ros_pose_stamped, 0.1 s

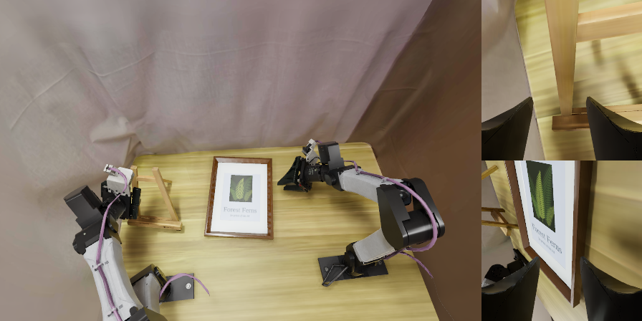R 289 -134 74, 34 74 -58, -13 -57 -81, 42. L 258 378 164, 80 -13 -58, -28 -94 -18, 56. Camera -93 43 917, 51 -3 -86, -11 -99 -3
right_pose: {position: {x: 0.2892, y: -0.1339, z: 0.0743}, orientation: {x: -0.877, y: 0.136, z: -0.128, w: 0.442}}
right_gripper: {position: 0.0421}
left_pose: {position: {x: 0.2584, y: 0.3778, z: 0.1638}, orientation: {x: -0.872, y: 0.171, z: -0.458, w: 0.015}}
left_gripper: {position: 0.0557}

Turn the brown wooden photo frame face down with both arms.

right_pose: {position: {x: 0.2890, y: -0.1339, z: 0.0743}, orientation: {x: -0.877, y: 0.136, z: -0.128, w: 0.442}}
right_gripper: {position: 0.0418}
left_pose: {position: {x: 0.2770, y: 0.3720, z: 0.1397}, orientation: {x: -0.886, y: 0.151, z: -0.439, w: 0.006}}
left_gripper: {position: 0.0554}
